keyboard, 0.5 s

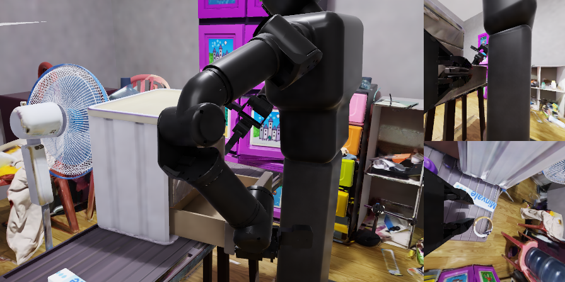R 54 442 1331, -54 83 16, 27 -2 96, 40. L 152 459 914, 21 1 98, 0 100 0, 12. Camera 540, 0 29 96, 100 0 0

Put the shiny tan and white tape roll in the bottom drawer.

R> a21 f17 w98 k1 e14 j1 L> x12
